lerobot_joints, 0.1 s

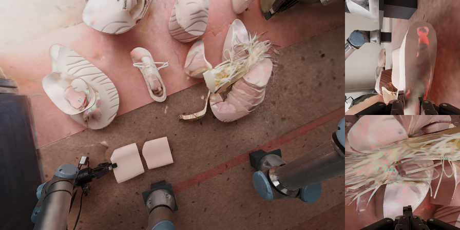R joints 74 -42 49 -80 -72 -20, 756 -324 239, -18 37 -91, 0 93 38, 0. L joints 134 -46 112 -87 -133 75, 260 513 62, 0 -96 -26, 0 26 -96, 21. Camera 547 210 795, -15 -9 -98, -25 -96 12
{"right_j1.pos": 74.0, "right_j2.pos": -42.4, "right_j3.pos": 49.1, "right_j4.pos": -79.6, "right_j5.pos": -72.1, "right_j6.pos": -20.0, "right_grip.pos": 0, "left_j1.pos": 134.2, "left_j2.pos": -46.5, "left_j3.pos": 111.7, "left_j4.pos": -86.5, "left_j5.pos": -133.2, "left_j6.pos": 75.5, "left_grip.pos": 24}

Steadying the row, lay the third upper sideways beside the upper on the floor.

{"right_j1.pos": 74.0, "right_j2.pos": -42.4, "right_j3.pos": 49.1, "right_j4.pos": -79.6, "right_j5.pos": -72.1, "right_j6.pos": -20.0, "right_grip.pos": 0, "left_j1.pos": 134.4, "left_j2.pos": -44.5, "left_j3.pos": 111.2, "left_j4.pos": -87.4, "left_j5.pos": -133.4, "left_j6.pos": 75.8, "left_grip.pos": 0}
